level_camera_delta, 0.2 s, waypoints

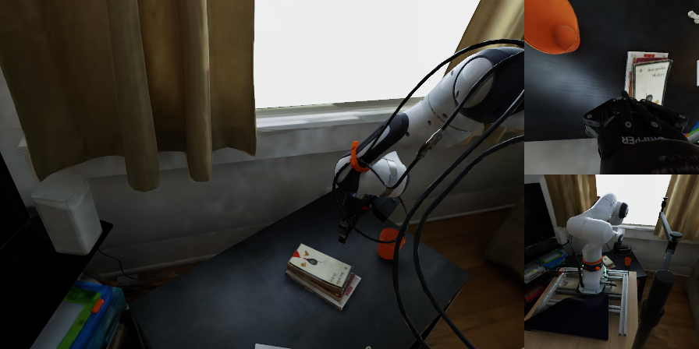R 298 778 713, -13 98 -17, -59 -22 -77, 0. Camera 863, 3 60 80, 100 -6 0

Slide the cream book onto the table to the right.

R487555491501500498501
